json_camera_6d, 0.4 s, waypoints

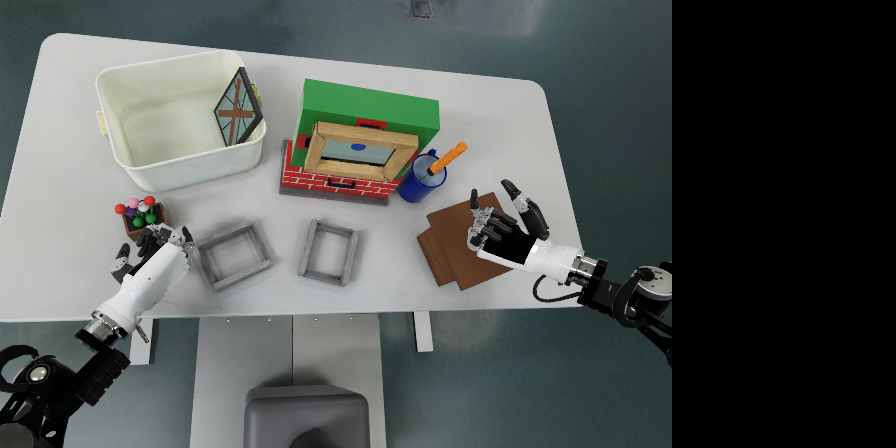R 243 -56 634, -21 -98 7, -53 17 83, 49, tips -67 114 177, -73 181 191, -67 123 143, -86 121 132, -107 126 124. L -300 25 666, -41 -50 76, 91 -32 28, 84, tips 29 92 189, 28 205 194, 40 128 150, 61 130 141, 82 136 135. Camera 748, 20 -31 -93
{"right": {"position": [0.243, -0.056, 0.634], "rotation": [0.823, -0.136, 0.552, -0.529, 0.173, 0.831], "gripper": 0.049, "thumb": [-0.067, 0.114, 0.177], "index": [-0.073, 0.181, 0.191], "middle": [-0.067, 0.123, 0.143], "ring": [-0.086, 0.121, 0.132], "little": [-0.107, 0.126, 0.124]}, "left": {"position": [-0.300, 0.025, 0.666], "rotation": [-0.102, -0.804, -0.586, 0.906, -0.318, 0.278], "gripper": 0.084, "thumb": [0.029, 0.092, 0.189], "index": [0.028, 0.205, 0.194], "middle": [0.040, 0.128, 0.150], "ring": [0.061, 0.130, 0.141], "little": [0.082, 0.136, 0.135]}}

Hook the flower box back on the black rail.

{"right": {"position": [0.243, -0.056, 0.634], "rotation": [0.823, -0.136, 0.552, -0.528, 0.173, 0.831], "gripper": 0.051, "thumb": [-0.066, 0.115, 0.177], "index": [-0.073, 0.180, 0.192], "middle": [-0.067, 0.123, 0.143], "ring": [-0.086, 0.121, 0.132], "little": [-0.107, 0.126, 0.124]}, "left": {"position": [-0.307, 0.027, 0.667], "rotation": [-0.105, -0.809, -0.579, 0.899, -0.326, 0.292], "gripper": 0.089, "thumb": [0.029, 0.092, 0.189], "index": [0.028, 0.204, 0.194], "middle": [0.040, 0.128, 0.150], "ring": [0.061, 0.130, 0.141], "little": [0.082, 0.136, 0.135]}}
